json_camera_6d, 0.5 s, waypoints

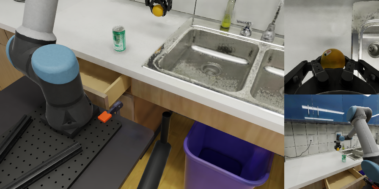R 82 -405 1172, 8 62 78, 86 35 -37, 48. Camera 586, 0 -74 -68
{"arm": {"position": [0.082, -0.405, 1.172], "rotation": [0.500, -0.702, 0.508, 0.862, 0.348, -0.368], "gripper": 0.048}}

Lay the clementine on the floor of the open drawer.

{"arm": {"position": [-0.108, -0.373, 1.138], "rotation": [0.502, -0.685, 0.527, 0.862, 0.348, -0.369], "gripper": 0.026}}
